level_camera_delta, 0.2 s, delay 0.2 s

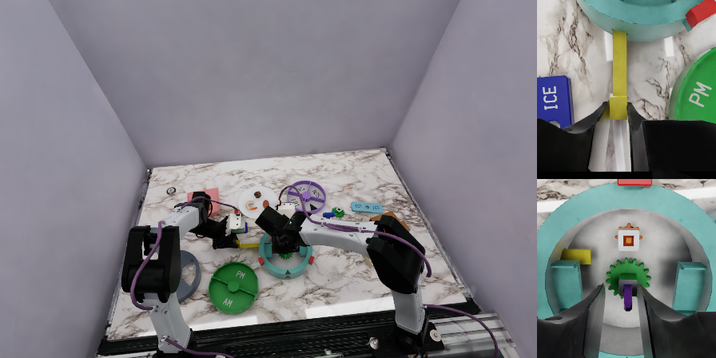R 36 832 406, -4 88 47, 100 1 6, 33. L -129 834 423, 77 64 3, 4 0 -100, 15. Camera 882, -2 76 65, 100 2 0

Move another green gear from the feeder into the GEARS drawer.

R504510497498501498499 L500500500500500500486
